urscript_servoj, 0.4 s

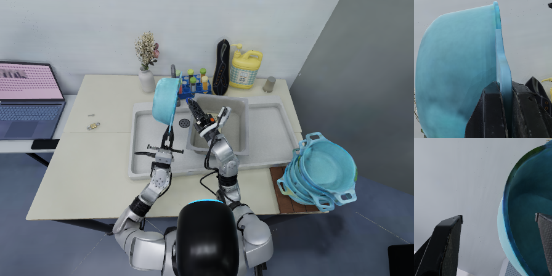R joints -64 8 -8 -10 89 23 -46, 397 29 373, 82 52 24, 35 -13 -93, 44. L joints -28 37 -22 -22 -19 -4 27, 364 104 283, 83 -20 52, -13 -98 -17, 5. Camera -21 27 868, 51 -7 -86, -4 -100 5
servoj([-1.1162, 0.1424, -0.1370, -0.1666, 1.5578, 0.3995, -0.7957]) # right
rq_move(119) # right
servoj([-0.4831, 0.6423, -0.3915, -0.3761, -0.3318, -0.0716, 0.4644]) # left
rq_move(240) # left

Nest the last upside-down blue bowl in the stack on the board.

rq_move(117) # right
servoj([-0.5437, 0.5729, -0.4361, -0.4058, -0.3234, 0.0002, 0.5199]) # left
rq_move(255) # left
